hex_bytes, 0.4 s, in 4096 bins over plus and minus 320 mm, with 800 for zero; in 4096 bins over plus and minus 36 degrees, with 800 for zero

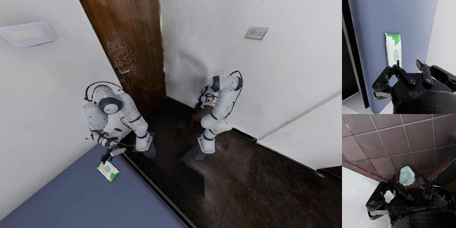R 427 1019 937, -1 100 9, -100 0 -8, 80. L -621 977 205, -40 67 -63, -36 -74 -56, 61. Camera 1114, -2 79 62, 100 2 0

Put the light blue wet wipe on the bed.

8028028148008008009368008008008008008004D5
